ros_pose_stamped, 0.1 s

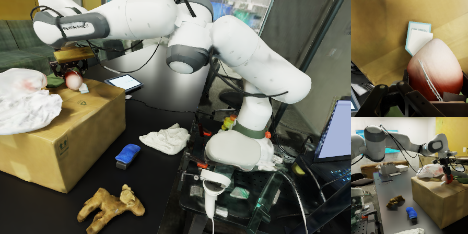R 794 58 314, 12 -23 -97, 51 85 -15, 67. Camera 185 661 647, 16 -84 -52, -95 -28 16
pose: {position: {x: 0.7936, y: 0.0581, z: 0.3139}, orientation: {x: 0.255, y: 0.958, z: -0.099, w: 0.087}}
gripper: {position: 0.0670}

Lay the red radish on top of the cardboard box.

pose: {position: {x: 0.7935, y: 0.0578, z: 0.3139}, orientation: {x: 0.255, y: 0.958, z: -0.100, w: 0.087}}
gripper: {position: 0.0337}
